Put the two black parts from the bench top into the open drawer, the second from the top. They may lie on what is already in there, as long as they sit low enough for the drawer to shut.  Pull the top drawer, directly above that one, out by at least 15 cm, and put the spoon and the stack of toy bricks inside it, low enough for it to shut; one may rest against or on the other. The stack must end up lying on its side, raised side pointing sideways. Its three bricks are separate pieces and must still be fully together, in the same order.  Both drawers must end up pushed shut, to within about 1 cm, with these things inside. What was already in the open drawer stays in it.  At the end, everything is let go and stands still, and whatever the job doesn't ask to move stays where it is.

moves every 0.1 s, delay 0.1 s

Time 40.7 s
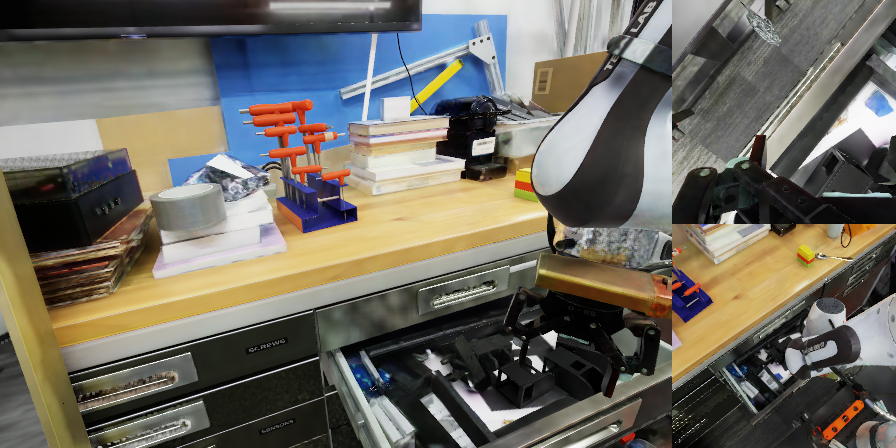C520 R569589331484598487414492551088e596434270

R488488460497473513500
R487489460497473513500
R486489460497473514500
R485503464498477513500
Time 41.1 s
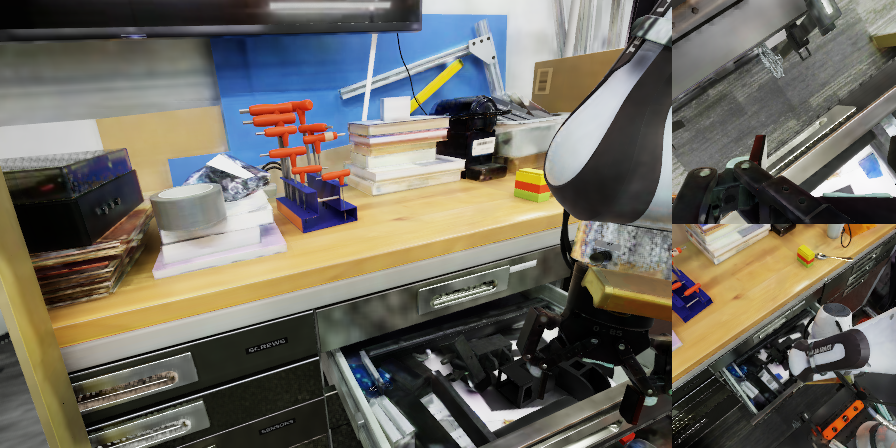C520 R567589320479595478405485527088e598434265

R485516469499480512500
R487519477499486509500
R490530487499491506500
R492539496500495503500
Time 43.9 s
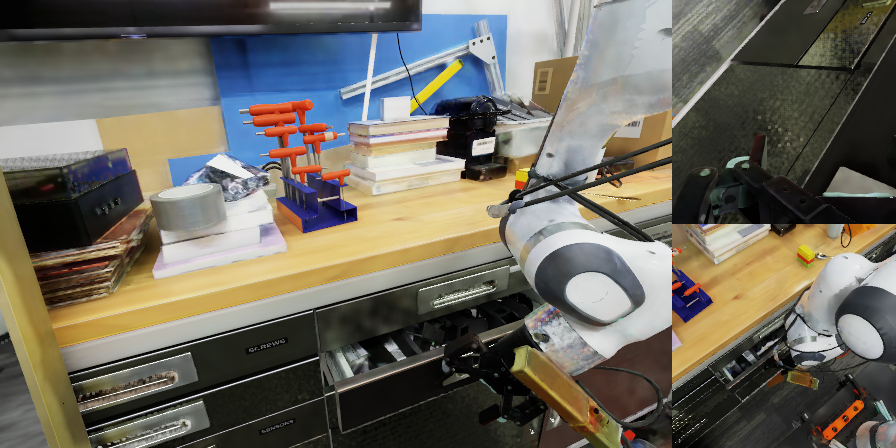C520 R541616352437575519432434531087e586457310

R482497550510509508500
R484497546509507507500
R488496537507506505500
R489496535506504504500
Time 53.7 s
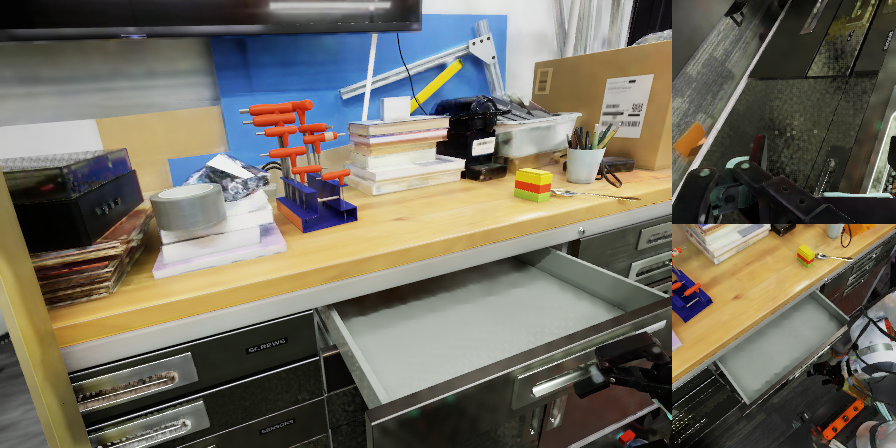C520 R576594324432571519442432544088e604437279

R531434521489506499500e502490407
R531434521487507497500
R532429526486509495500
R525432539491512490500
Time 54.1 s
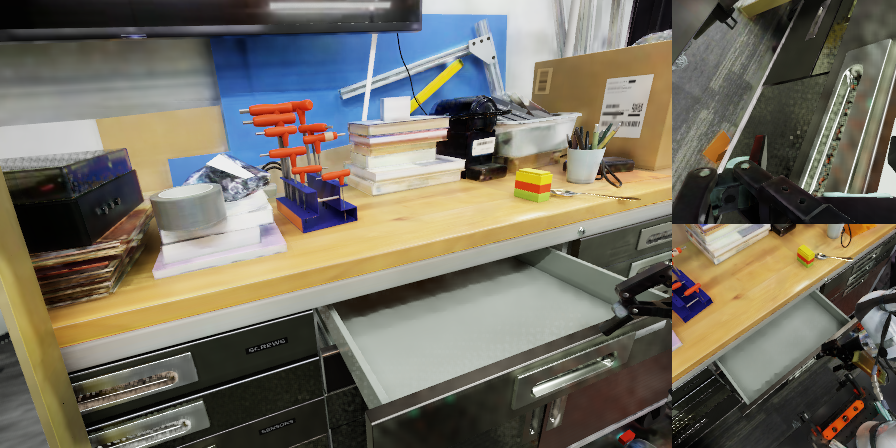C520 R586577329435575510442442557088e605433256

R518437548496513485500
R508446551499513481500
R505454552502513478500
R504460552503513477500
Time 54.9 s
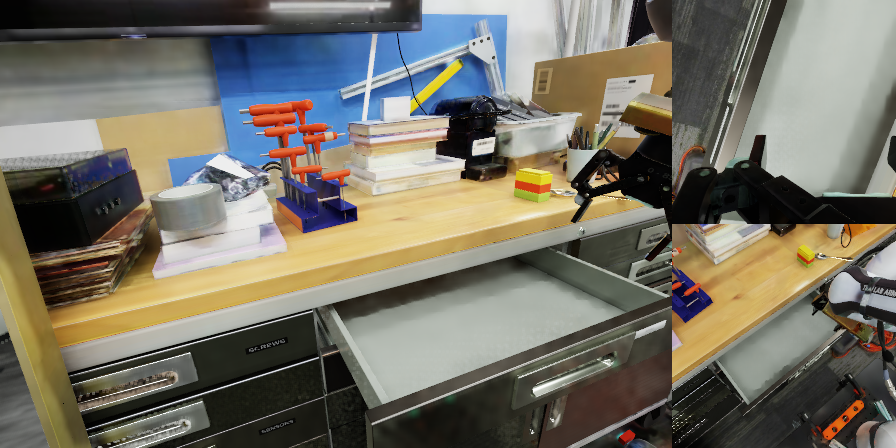C520 R593551357474594520441468574088e595434240

R506470551503512479500
R504478543502509484500
R503483545502509485500
R503486548501509485500
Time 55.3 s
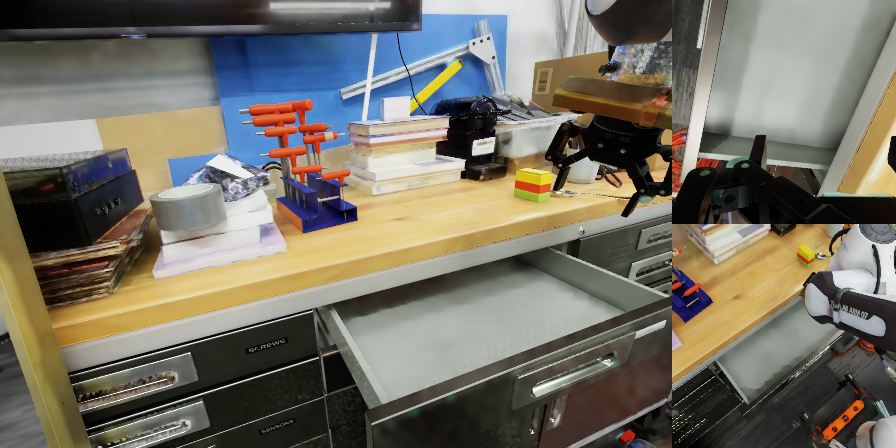C520 R594542370498597525444478580088e589435244

R502488546501508487500
R499490549501508487500
R500492552501508487500
R499494550501508487500
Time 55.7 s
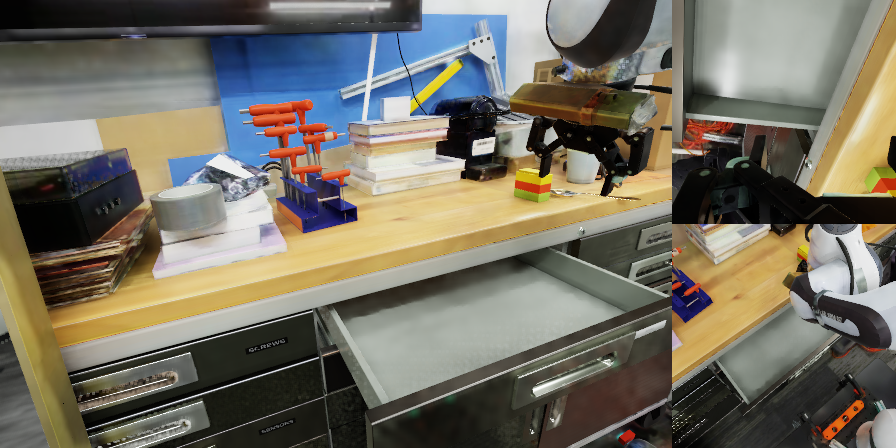C520 R596538381517595527448485584088e586434253

R498497552500509488500
R499498553500509488500
R499498554500509488500
R498499557500510489500
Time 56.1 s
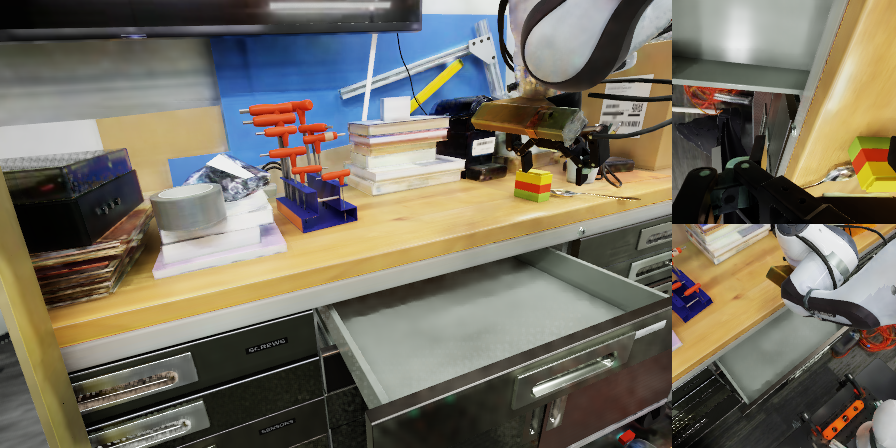C520 R597538394536589528453492588088e591435267

R498499559500510490500
R497501558500510492500
R496503545499508496500
R497504538499508496500
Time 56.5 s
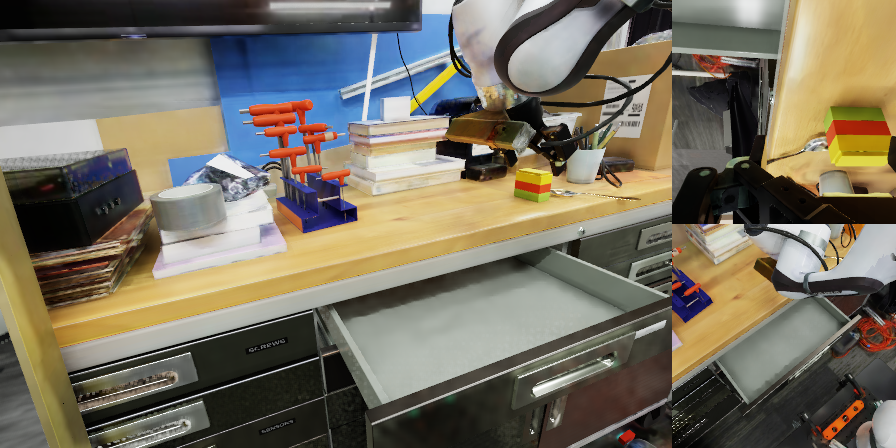C520 R597537408551582527458496591088e605439286

R499502532499507495500
R499498528499506494500
R499497524499506495500
R500497521499505496500
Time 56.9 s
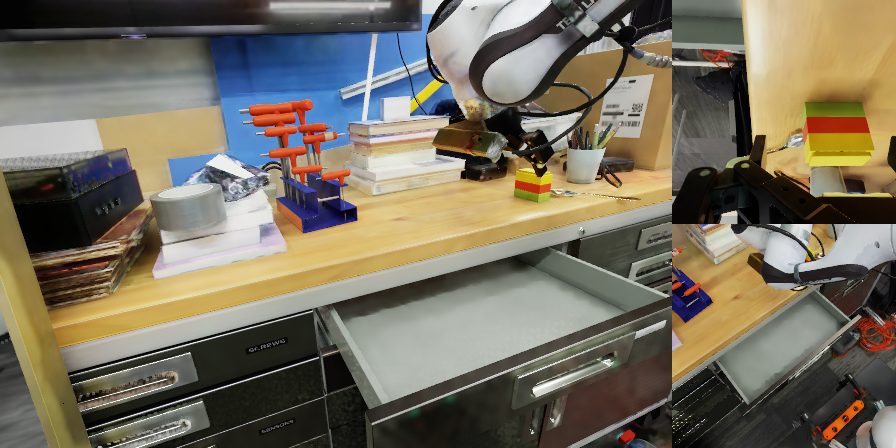C520 R596539417557578525463497593088e609446299

R501496518499505496500
R502497515498504497500
R502497513498504497500
R503496513498504497500
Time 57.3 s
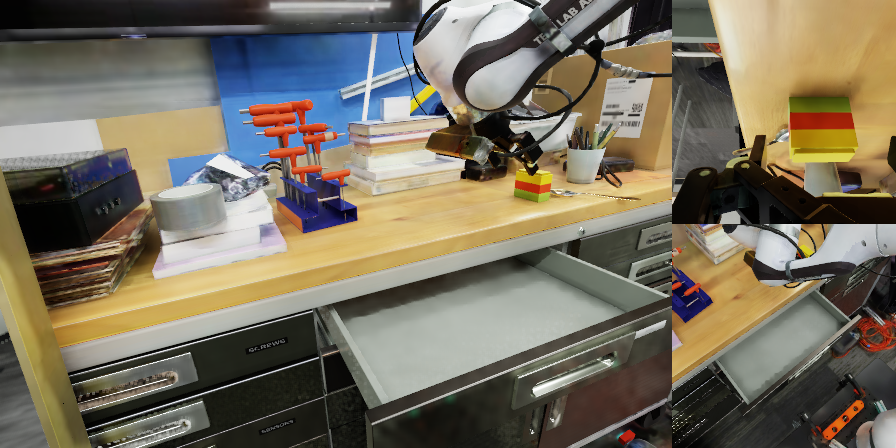C520 R596539421561576524466498594088e609450305

R503496512499504497500
R503496509498503498500
R502497505498503499500
R503496503498502500500
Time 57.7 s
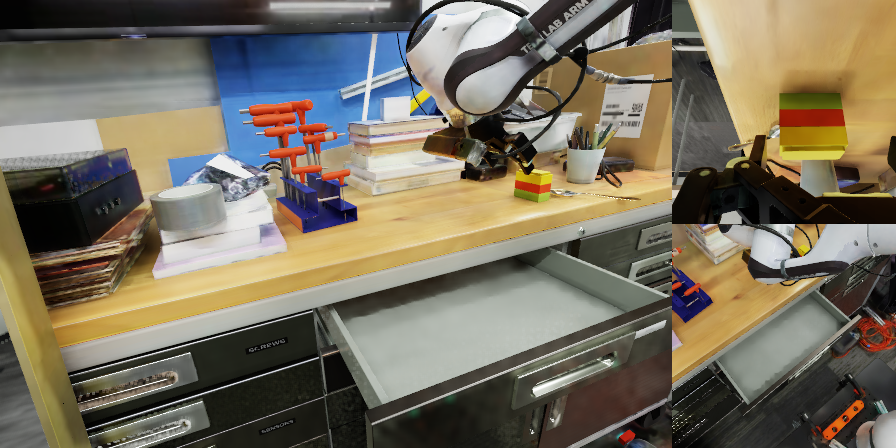C520 R596539424563574523467499594088e608453308

R503496502
R504495501
R504495501
R504495501
R504496501
R503496501
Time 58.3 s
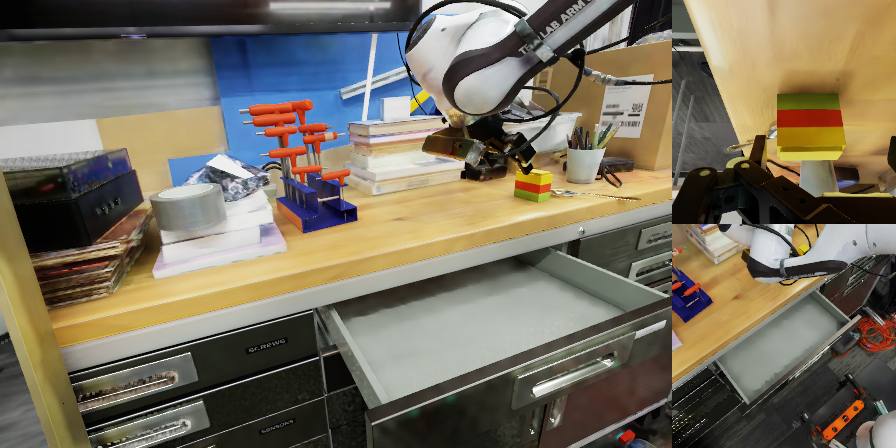C520 R596539425563574523467499595088e608453309

R503497500
R502497500
R502497499
R502497499
R502498499
R502498499
R502498499
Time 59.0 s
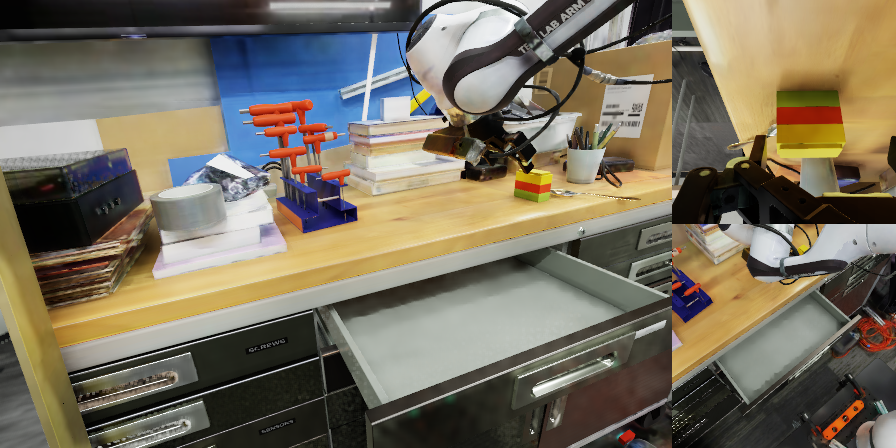C520 R596539425563574522468499595088e608453309

R501498499
hold
hold
hold
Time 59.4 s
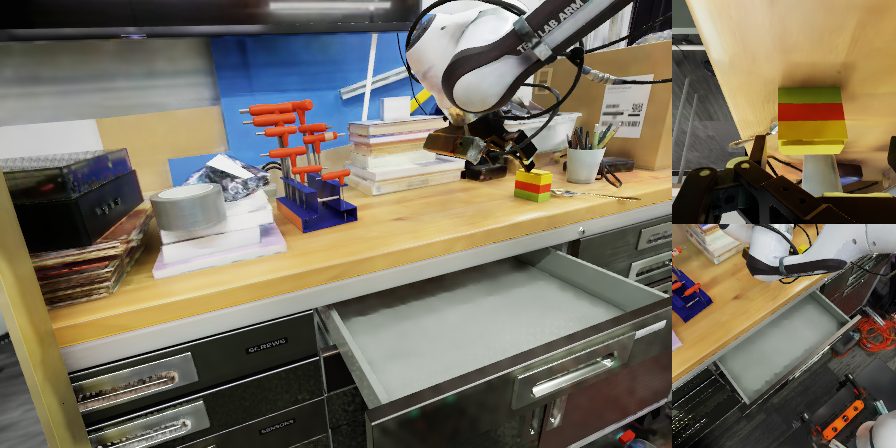C520 R597538425564574522469499595088e608454309

hold
R509510504
R518520508499498500500
R523525510499497501500
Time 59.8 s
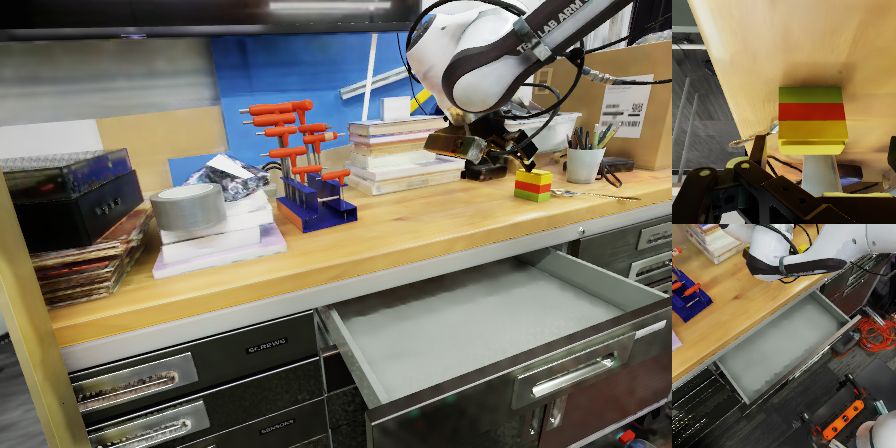C520 R598539425564574521469501595088e608454310

R522527513500496501500
R519524513501496501500
R516520511502496501500
R511513509502497501500
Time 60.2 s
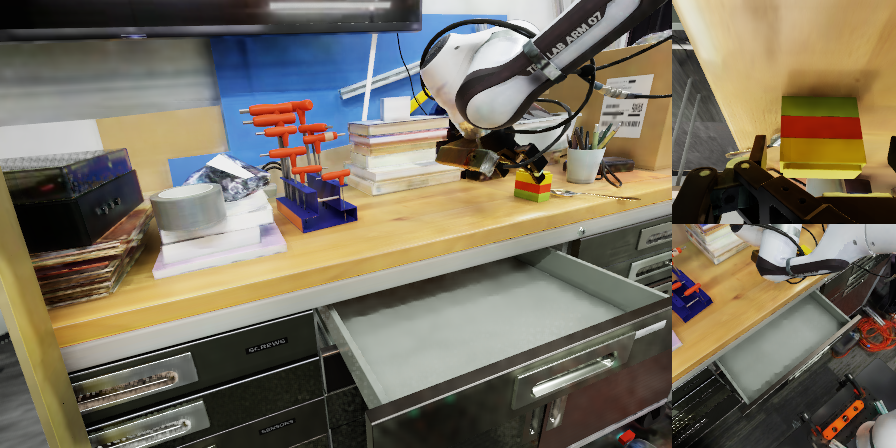C520 R605547427564575519468503595088e610456312

R509510508503497500500
R507509507503497500500
R507509507503497501500
R507509507503497501500
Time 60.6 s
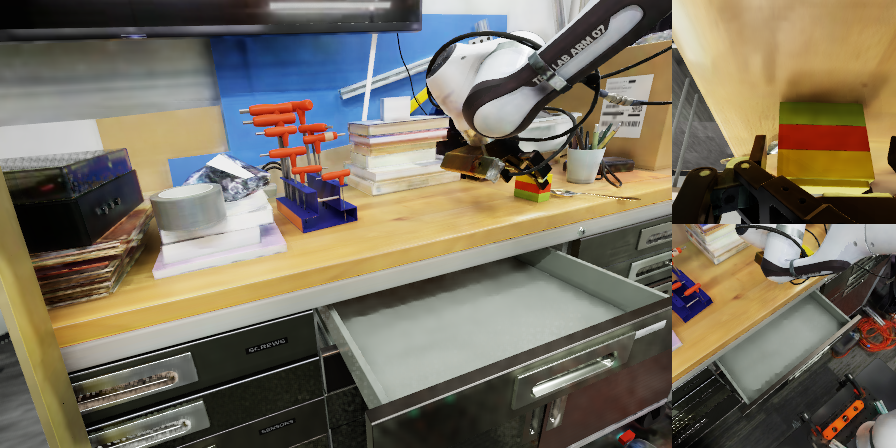C520 R607550428564574520468503595088e611458313

R507509506503498501500
R507509506502498501500
R506508506503498501500
R504506506503498501500
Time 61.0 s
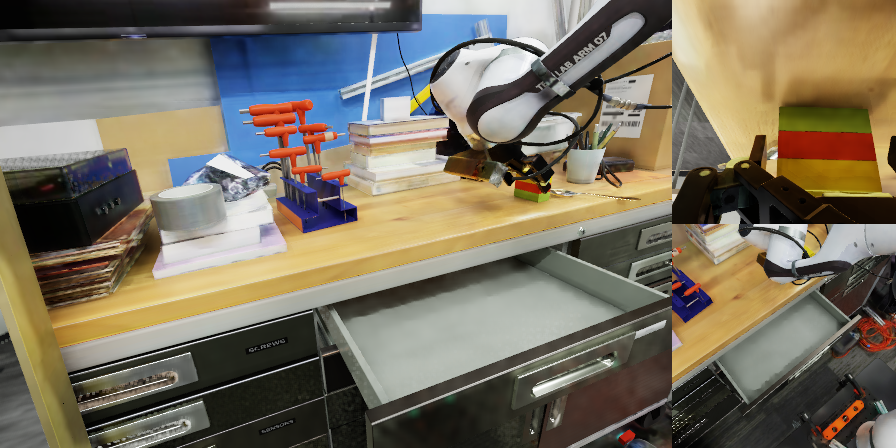C520 R609552429564575519468503595088e612459314

R503504505503498501500
R501502505503498501500
R501502505503498501500
R501502505503498501500
R501502505503498501500
R501502505503498501500
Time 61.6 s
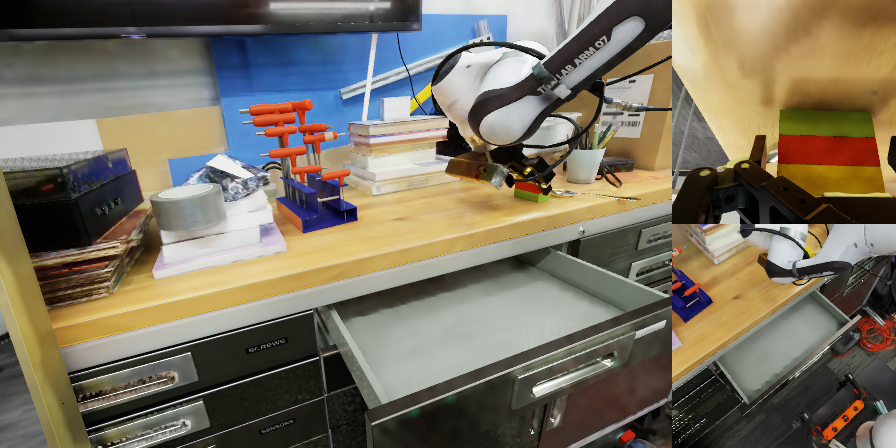C520 R610553429564574520467503594088e612459314

R501502503503498501500
R501502501
R500501498
R499501497
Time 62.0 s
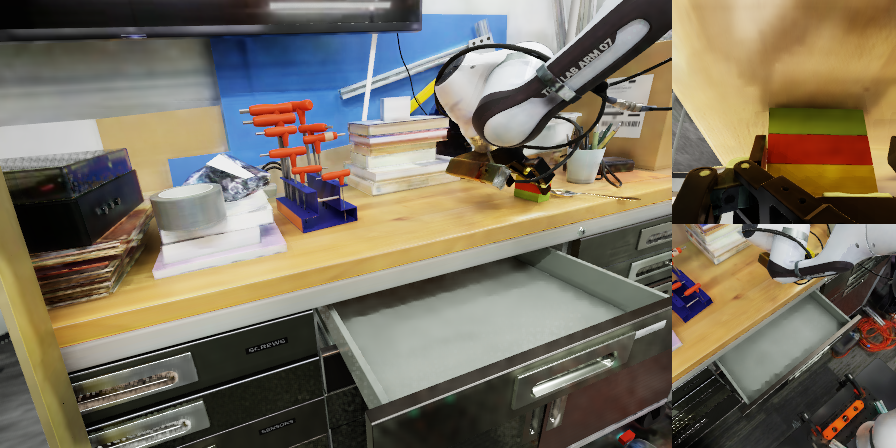C520 R610553431563575522465501594088e613459314

R499500496
R499500496
R499500496
R499500496
R499500496
R499500496
R500499496
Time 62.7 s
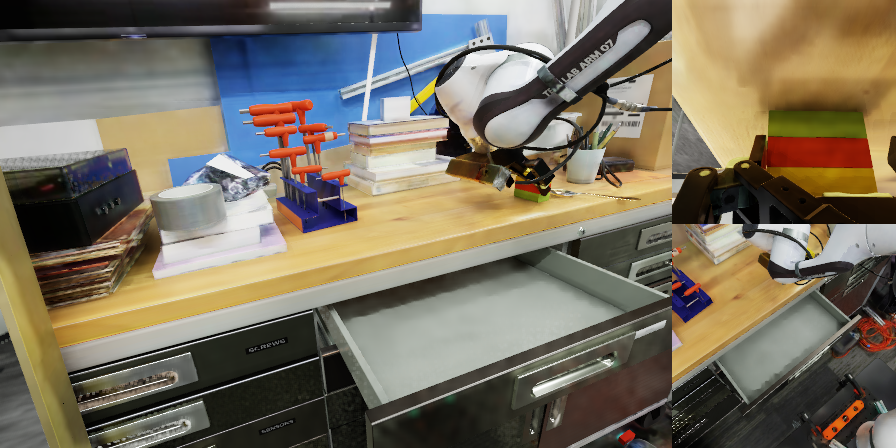C520 R610554431563575523465501594088e613459314

R500498497
R500497498
R501496498
R501496499
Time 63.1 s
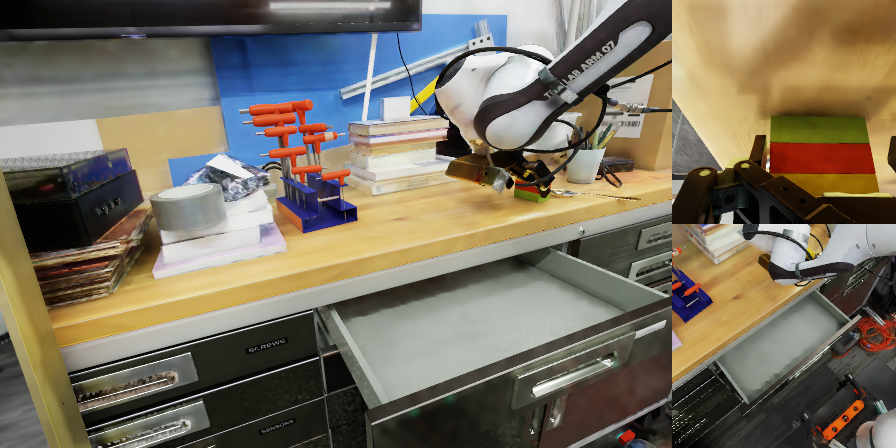C520 R610554431562575523465500594088e613459314

R501496498
R501496498
R500496498
R500496498500500499460
R500496499500500499460
R501495499500500499460
R501496499500500499460
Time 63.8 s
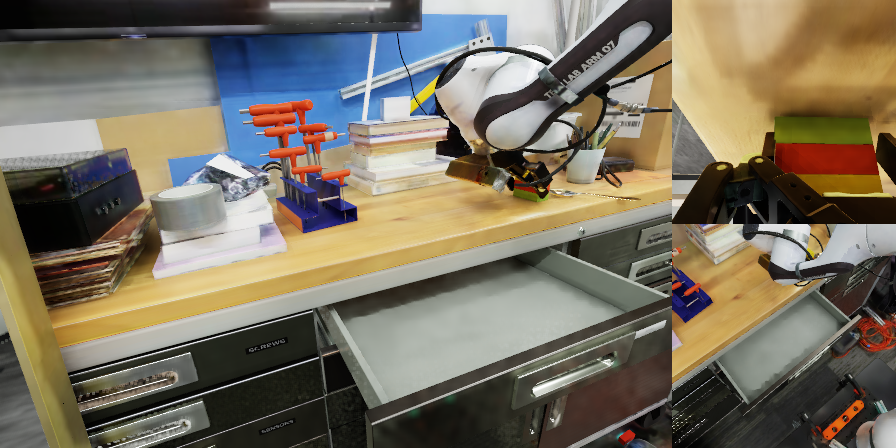C520 R610554431562575523465500594069e613459314

R501496498500500499460
R500496498500500499460
R501496499500500499460
R501496499
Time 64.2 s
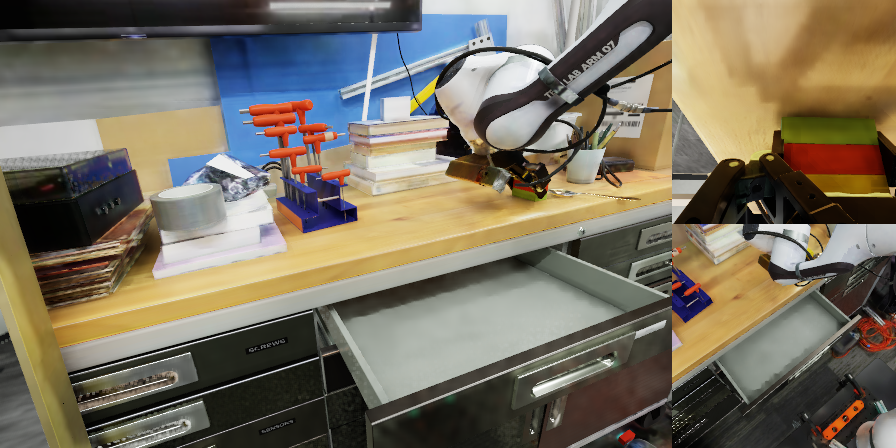C520 R610554431562575523465500594064e613458313

R501496499
R501496499
R501496499
R500474491498500505490
R499453484496500511490
R490455472493500517490
R483464463492499519490
R481481463493499517490
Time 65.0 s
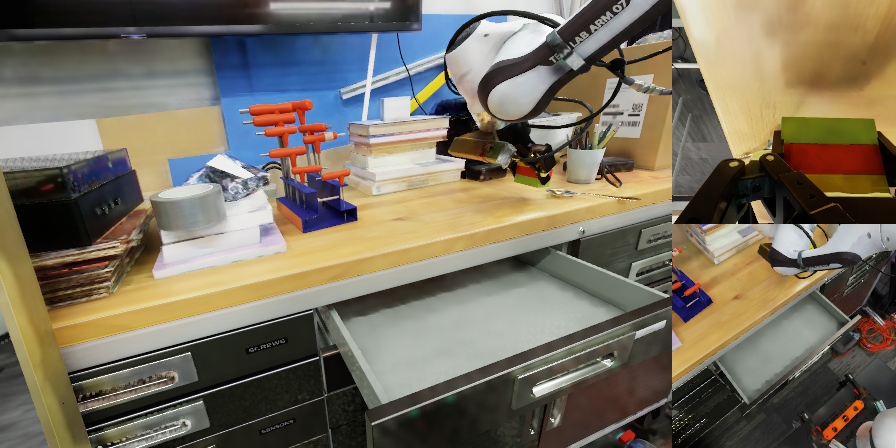C520 R608545427554582520467499594064e614454308

R477496459492498517490
R475504458492498518490
R477504462493498517490
R477502461493499517490
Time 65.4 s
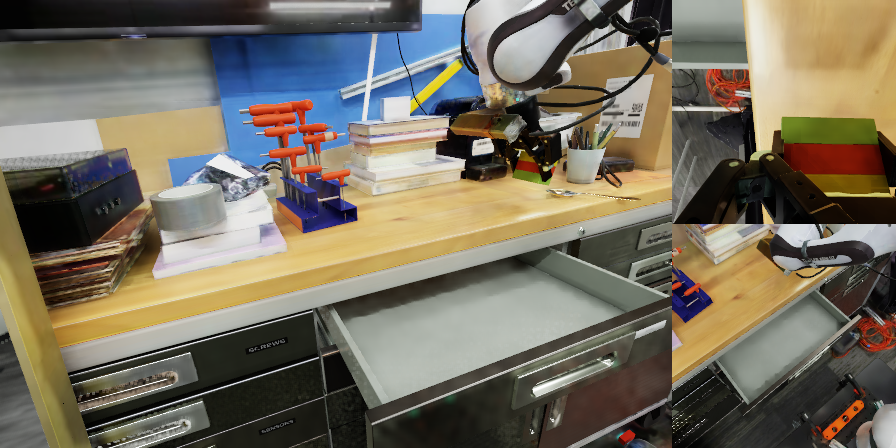C520 R601542416538591514467499595064e613446299

R475500460493499518490
R477498464494498516490
R476497464494498517490
R474496462494498518490
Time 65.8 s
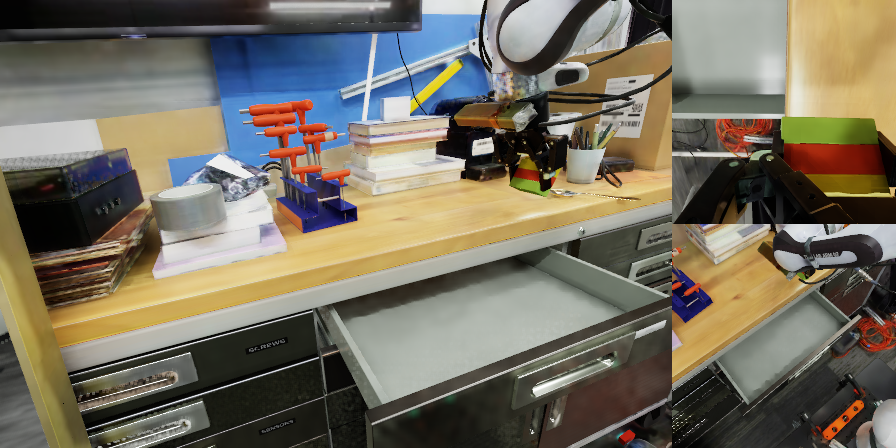C520 R594544405521597507468501595064e612442291

R477496467495498517490
R477495466496498517490
R474495465496498518490
R476495469496498516490
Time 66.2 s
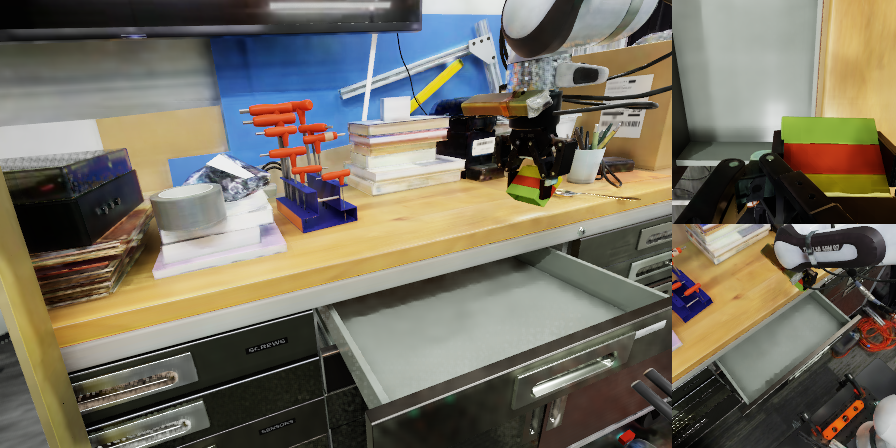C520 R587545394502600499468502595064e608438284

R476495468497498516490
R473495466496498517490
R475494469497498515490
R475497467496498517490
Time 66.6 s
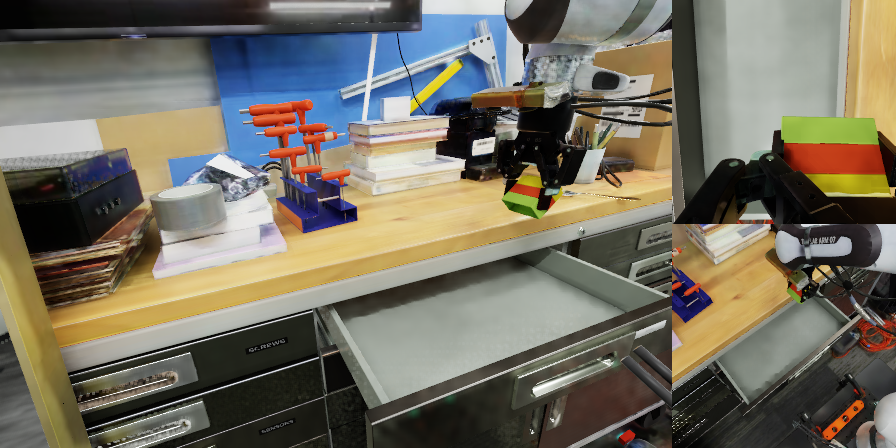C520 R580546384485599494469501595064e601436277

R473500465494498520490
R478499474496498517490
R480506478495497519490
R478513479494497522490
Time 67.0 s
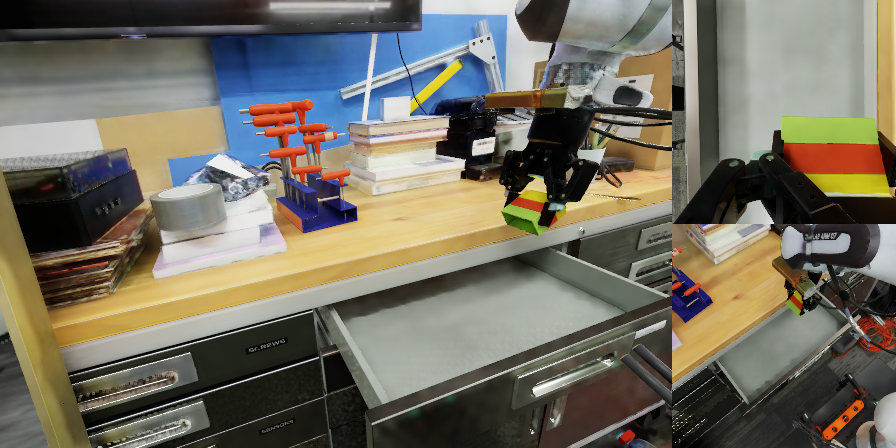C520 R575549374469594489470502595064e596435273

R479523482493497526490
R481532487493497528490
R482525495494497524490
R483528501495498525490
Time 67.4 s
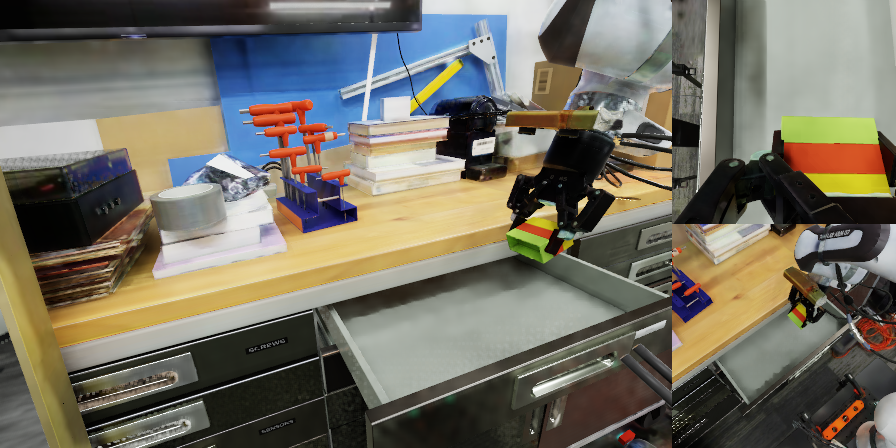C520 R574558366453586482469503595064e602436277

R484531506496499525490
R484528508497499523490
R485533510498499520490
R485536512499499517490
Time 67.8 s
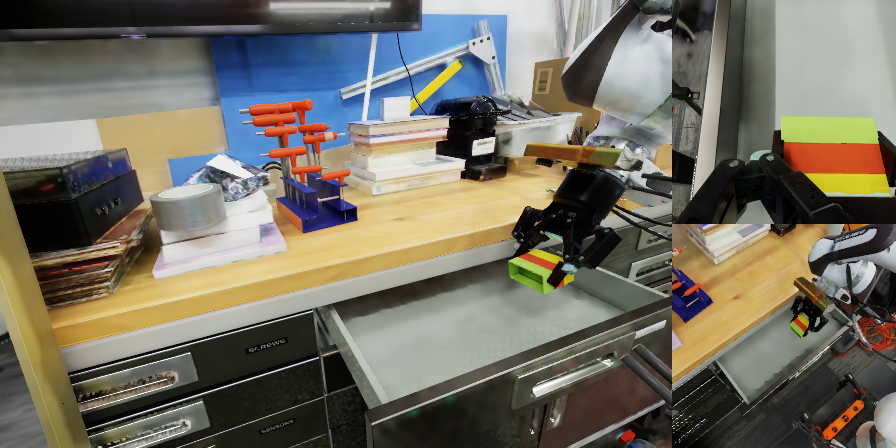C520 R573569363439575477469504595064e616441286

R486528514500499512490
R487528515501498509490
R488526516501498506490e526529529
R489525516502498504490
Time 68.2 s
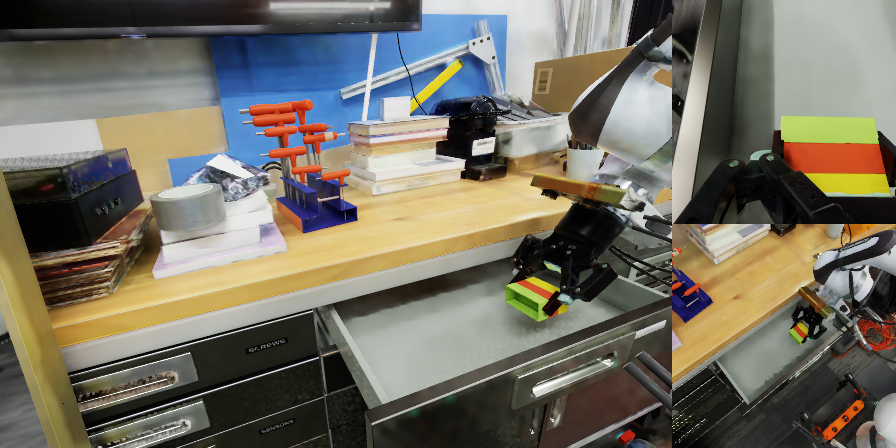C520 R572580362432569476470503595064e627448295

R490517516502498504490
R490515515502498504490
R491513515502498504490
R492512515502498503490
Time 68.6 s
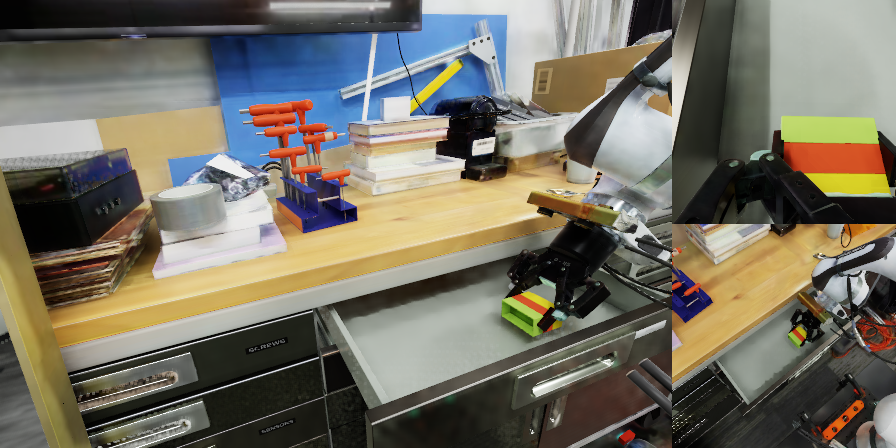C520 R572586363431568476470503595064e631452299

R492511514502498503490
R493510514502498503490
R493509513502498503490
R493509513502498503490
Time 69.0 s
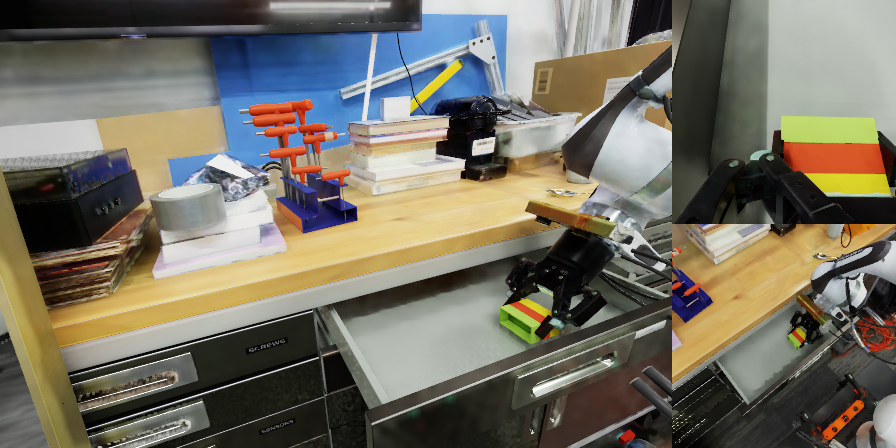C520 R572590363431568476470503595064e633455301

R493509513502498503490
R493507513502498503490
R492504513502498503490
R493502513502498502490
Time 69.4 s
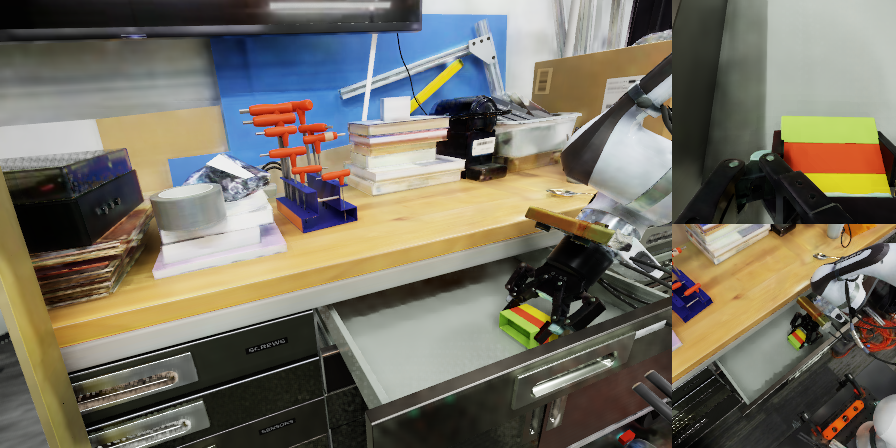C520 R572592363430568476470502595064e634457303

R493502512502498502490
R493502512501498502490
R493502512501498502490
R493502511501498502490
R493502511501498502490
R493502511501498502490
R493502511501498502490
R493502511501498502490
R494502509
R495501508
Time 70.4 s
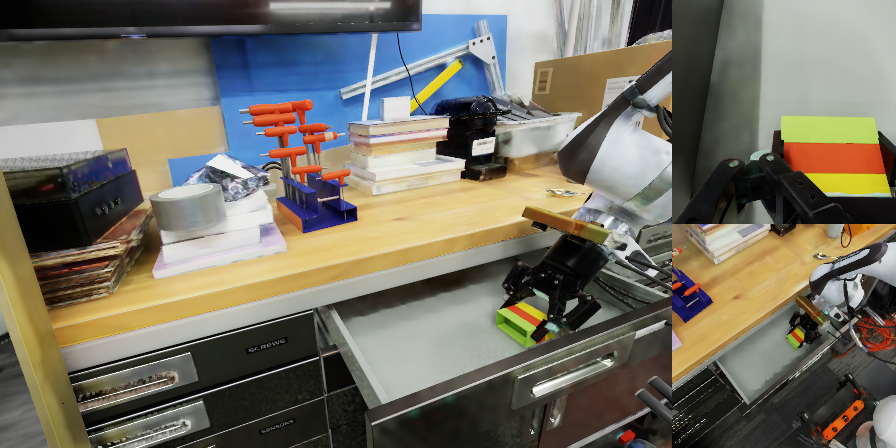C520 R571593364431568476469502595064e634457304

R496501505
R497501504
R498501503
R498501503
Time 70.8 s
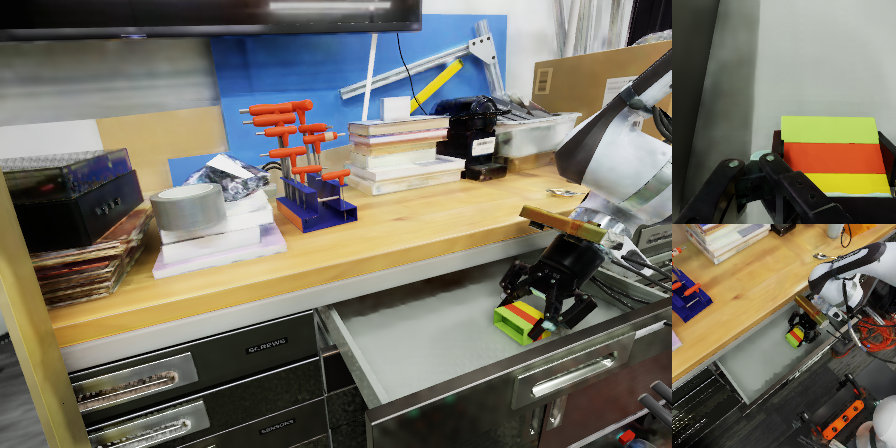C520 R570593365431568476468501595064e634458304

R498501503500499502514
R498501503500499502513
R498501502500499502513
R498500502500500502508
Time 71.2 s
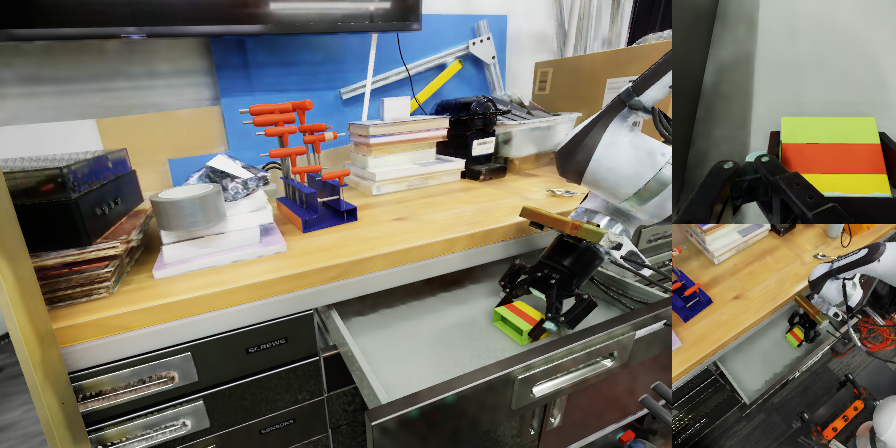C520 R570593366430568476468501595073e634458305

R498499502
R498497502
R499497503
R499496503
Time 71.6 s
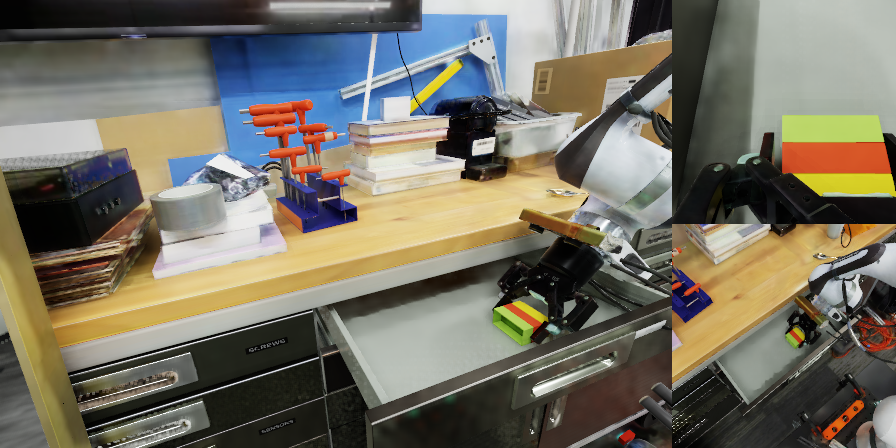C520 R570594365430567476468502595077e635459305

R499496503
R499496502
R498496502
R505475504
R511453507
R517433508501501499478
R521419507501503497478
R522414504501507493481
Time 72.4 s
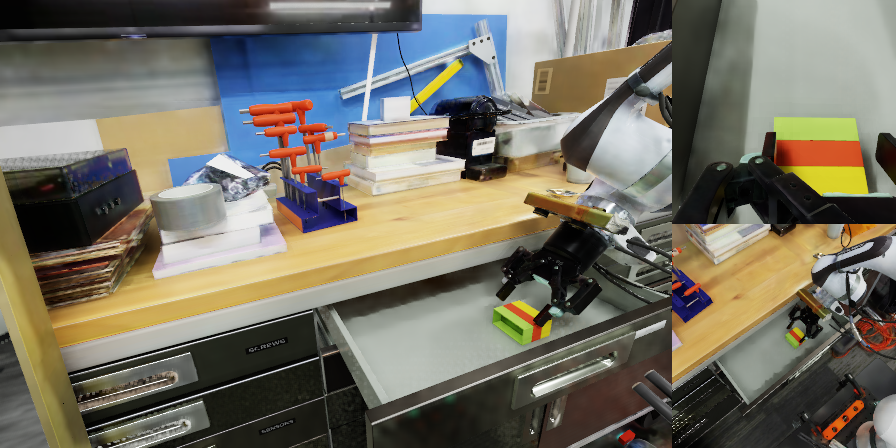C520 R573585369429567476468500595069e633455301

R520414501501510489491
R524419501501513485500
R528425501501515482500
R532442503501515482500
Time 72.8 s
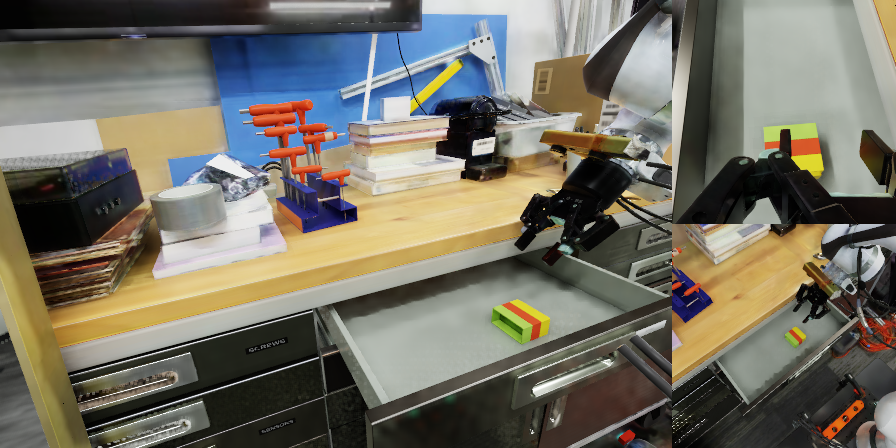C520 R580561374433573485476499597055e621442288

R534457505500515483500
R531470506499515486500
R533479511498514488500
R536485516498514488500
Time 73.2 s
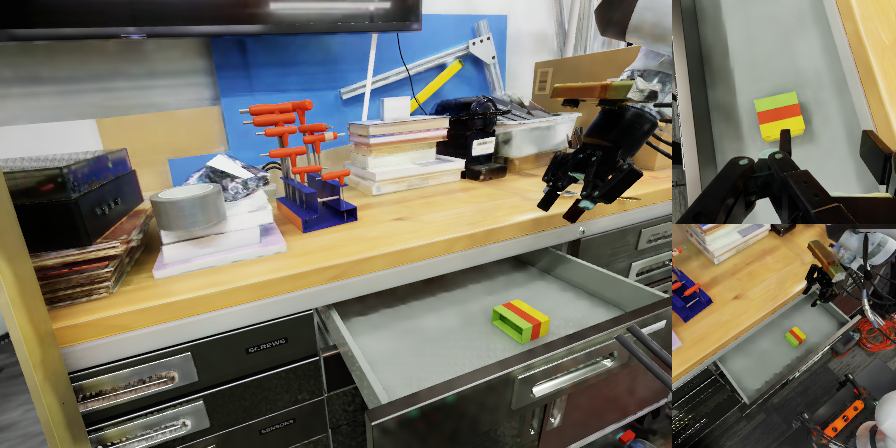C520 R590548379445584495490500599055e607436278

R537488521499514488500
R537490526499514488500
R536491530499513488500
R535493533499513489500
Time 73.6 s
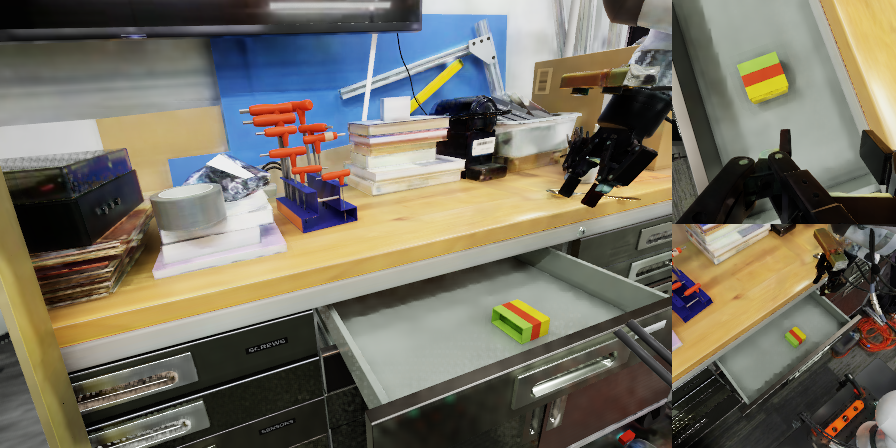C520 R602545384457590500503501600055e607436277

R533495536498513490500
R532498538498513491500
R531499541498513491500
R519500531499510495500
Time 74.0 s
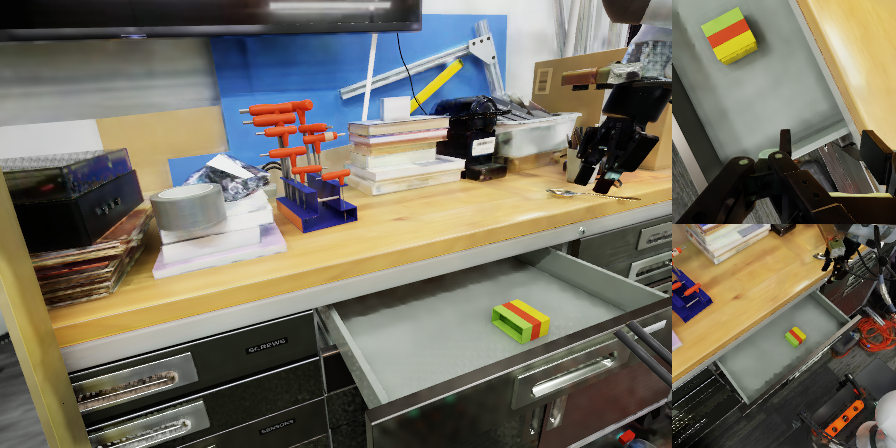C520 R614543393471596503515501599055e612438280

R517501533499510496500e519513523
R520501535498510495500
R524500539497511492500
R516500531498508495500
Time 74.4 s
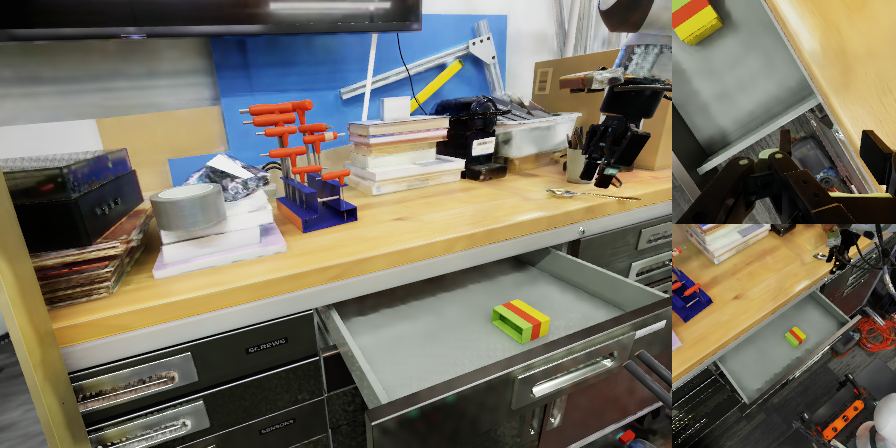C520 R621543402479598505524500597055e618441286

R516502531497509495500
R520503531496510494500
R523503532496510493500
R517502527496509496500
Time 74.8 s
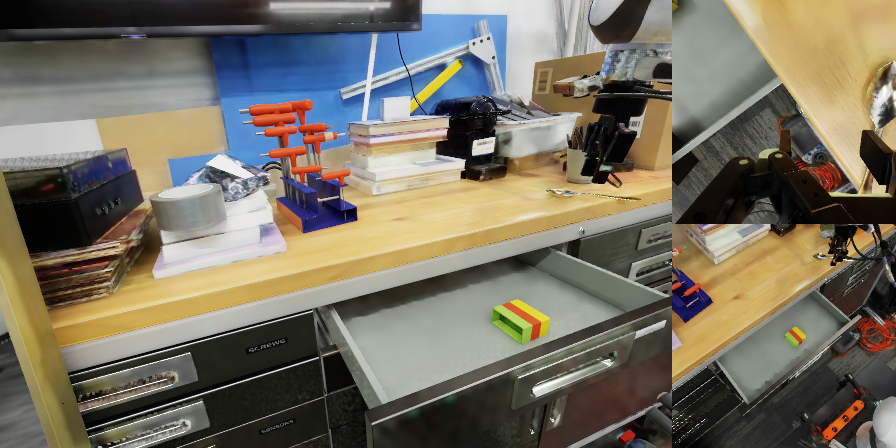C520 R628544412489599505532499595055e622445293

R513508522496508497500
R510511517496507497500
R508513514496507497500
R506512511496506497500
